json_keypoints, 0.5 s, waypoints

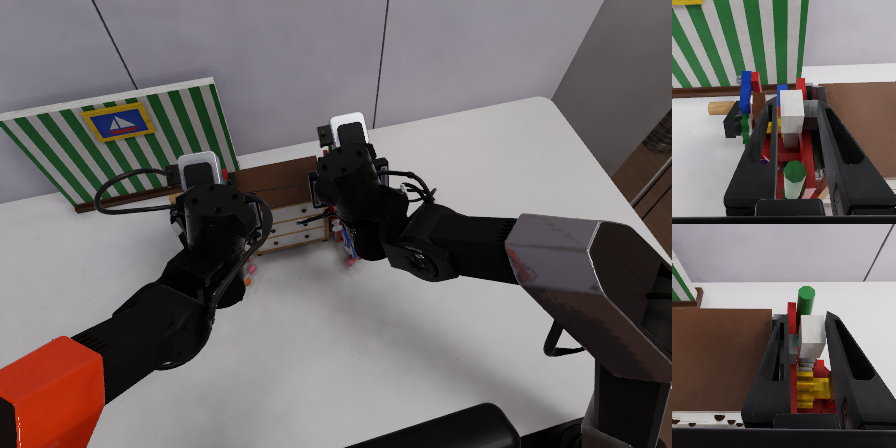R 461 -84 172, 93 -2 -35, -2 -100 1, 22. L 452 91 172, 94 -3 -34, -3 -100 0, 23. Camera 58 25 663, 51 -13 -85, -26 -97 0
{"right": {"points": [348.7, -81.6, 215.0, 461.2, -63.2, 172.3, 460.4, -105.1, 172.6]}, "left": {"points": [338.9, 94.6, 213.0, 450.8, 69.2, 171.8, 452.3, 112.5, 171.9]}}

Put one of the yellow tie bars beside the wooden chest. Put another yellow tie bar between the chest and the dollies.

{"right": {"points": [287.0, -87.3, 242.6, 399.3, -70.5, 198.7, 398.3, -111.3, 199.4]}, "left": {"points": [289.7, 98.8, 233.9, 401.8, 75.8, 191.9, 402.7, 118.9, 192.6]}}
